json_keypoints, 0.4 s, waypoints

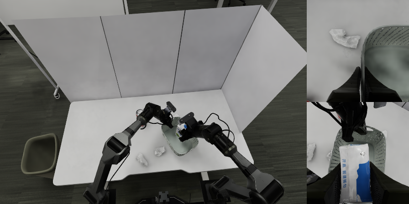R 262 -148 269, 46 33 -82, 59 -81 0, 36. L 376 -95 150, 9 -44 -89, -89 -44 13, 2. Camera -107 19 1074, 57 -2 -82, -7 -100 -2
{"right": {"points": [206.4, -187.9, 367.3, 245.3, -125.3, 268.5, 278.1, -170.5, 268.6]}, "left": {"points": [364.5, -42.1, 257.4, 366.1, -99.9, 151.7, 385.5, -90.3, 149.0]}}

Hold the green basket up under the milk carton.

{"right": {"points": [209.2, -189.1, 305.8, 258.6, -140.9, 207.1, 270.4, -157.1, 207.1]}, "left": {"points": [365.7, -40.5, 258.5, 368.1, -98.0, 152.7, 385.8, -89.1, 150.2]}}
